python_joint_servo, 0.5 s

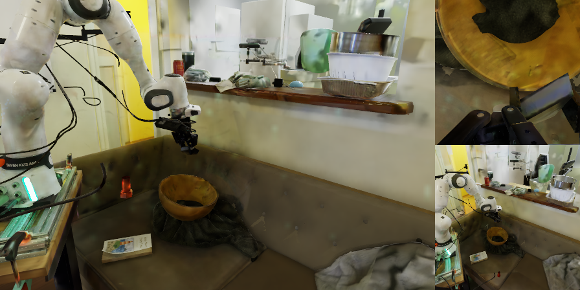R joints 36 28 -11 -128 27 165 -33, 543 228 364, 17 12 -98, -59 81 0, 41. Camera 312 -950 780, 29 91 -31, 95 -30 0
arm.servo_j([0.634, 0.480, -0.199, -2.228, 0.463, 2.883, -0.582])
arm.gripper.move(0.041)

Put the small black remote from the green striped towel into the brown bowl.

arm.servo_j([0.515, 0.679, -0.073, -2.146, 0.546, 3.013, -0.662])
arm.gripper.move(0.001)
